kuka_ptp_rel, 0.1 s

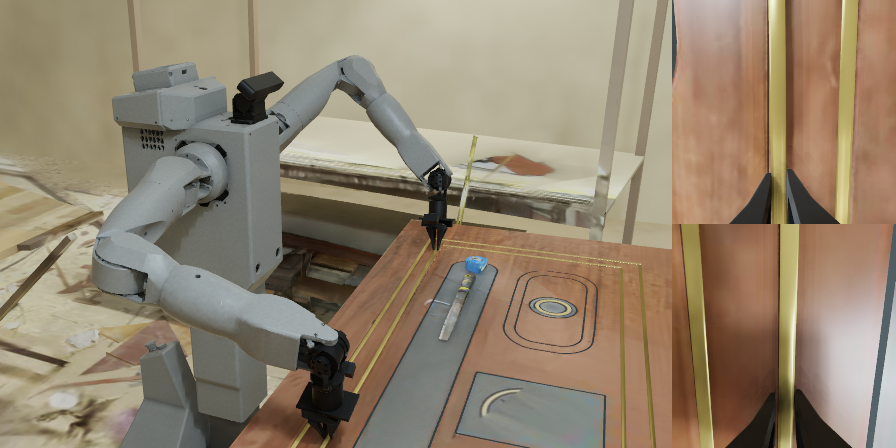R joints -78 -75 91 75 -12 4 82, 555 -563 16, -8 22 -97, 100 5 -7, 12. L joints -36 125 -1 -102 49 -2 41, 501 432 23, 7 -30 -95, -100 -4 -6, 9. Torso joints -320. Base. Camera 1011 -1641 869, -36 87 -34, 93 38 0

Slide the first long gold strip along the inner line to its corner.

R: GRIP(11.4)
L: PTP_REL {A1 -0.28, A2 -0.01, A3 0.04, A4 0.07, A5 -0.01, A6 -0.07, A7 -0.13}
L: GRIP(5.7)
